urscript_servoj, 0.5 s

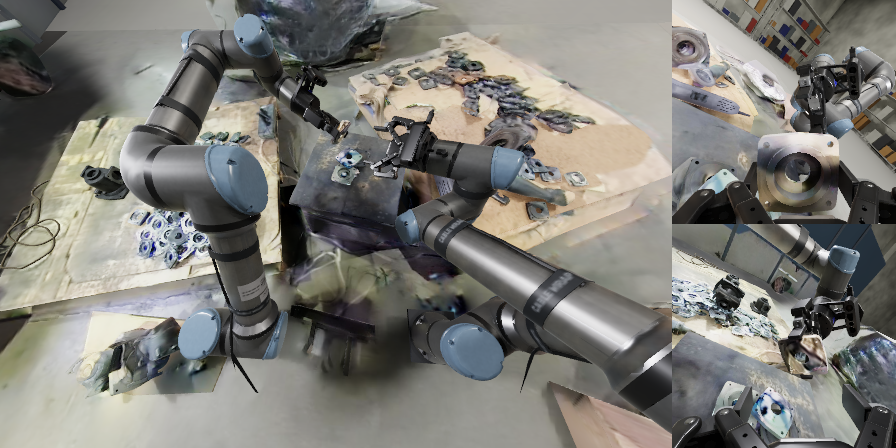R joints -62 -91 -128 18 119 -47, 500 -81 163, 50 81 -31, 78 -27 56, 87. L joints -90 -132 -48 -159 38 121, 559 -2 145, -57 -79 -22, -70 33 64, 76. Camera 96 -23 567, 38 5 -93, 5 -100 -3
servoj([-1.0888, -1.5833, -2.2415, 0.3190, 2.0831, -0.8184]) # right
rq_move(1) # right
servoj([-1.5629, -2.2981, -0.8317, -2.7756, 0.6657, 2.1200]) # left
rq_move(33) # left

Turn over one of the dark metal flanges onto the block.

servoj([-1.1713, -1.5123, -2.2484, 0.0775, 2.1516, -0.7961]) # right
rq_move(0) # right
servoj([-1.5870, -2.2600, -0.8005, -2.4100, 0.8334, 1.8564]) # left
rq_move(100) # left
